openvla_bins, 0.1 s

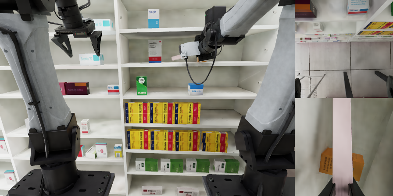R 237 -212 665, 8 -12 99, -19 -98 -10, 14. L -224 -161 517, 5 75 66, 100 -1 -6, 98. Camera 173, -2 -96 -26

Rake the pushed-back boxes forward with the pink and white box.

128 128 128 128 128 128 25 128 128 128 128 128 128 255
